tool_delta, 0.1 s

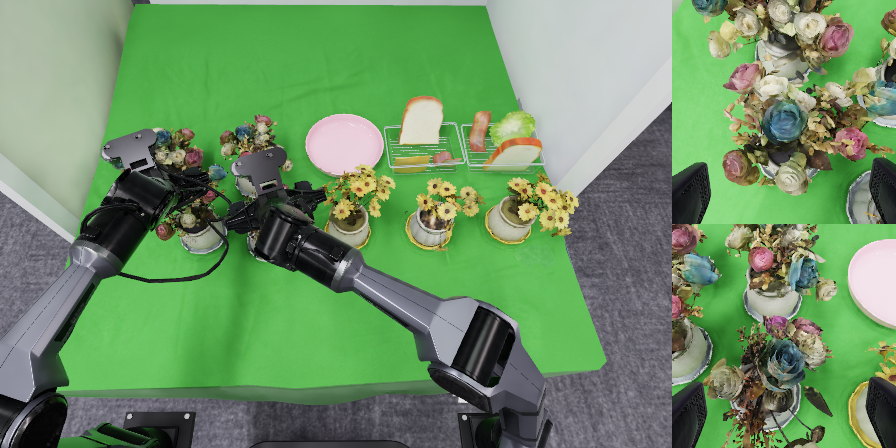R -108 597 369, -22 70 68, 94 -3 33, 84. L -297 599 381, -27 80 54, 90 0 44, 84. Camera 855, 1 88 47, 100 -1 0

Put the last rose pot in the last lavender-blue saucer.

R500500500500500500501 L502502497499501501501
